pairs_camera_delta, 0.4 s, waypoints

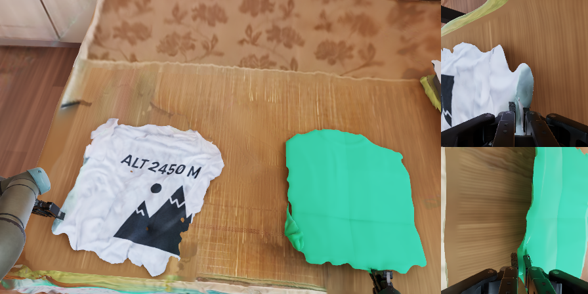R 479 394 1158, 7 -28 96, 5 -96 -28, 9. L -531 232 1249, 59 49 64, -78 16 60, 9. Camera 1257, 0 -50 -86

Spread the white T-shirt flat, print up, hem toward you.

R: position x=-1 y=+3 z=+3 rotation rx=-0.4 ry=-0.4 rz=+0.2 grip=-9 | L: position x=+0 y=+1 z=+2 rotation rx=-0.2 ry=+0.1 rz=-0.1 grip=-9
